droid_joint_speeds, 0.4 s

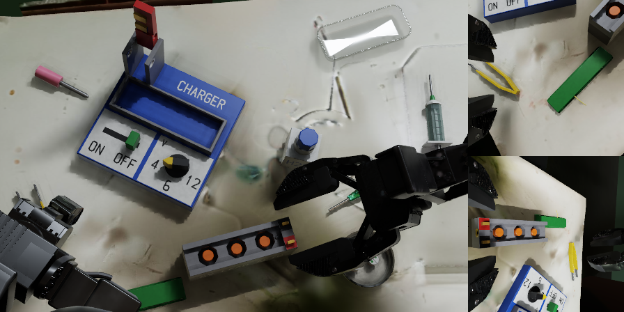R joints -63 -63 105 -94 -35 -20 44, 297 -125 62, -19 80 -57, 97 24 0, 59. L joints -75 50 -121 -146 -33 73 -66, 279 159 75, 19 3 -98, -83 54 -14, 43. Camera 139 7 857, 31 -8 -95, -2 -100 8

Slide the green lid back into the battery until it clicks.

[0.00, 0.00, 0.00, 0.00, 0.00, 0.00, 0.00, 0.27, 0.65, 0.13, 0.72, -0.16, 0.33, 0.33, 0.23, 0.46]
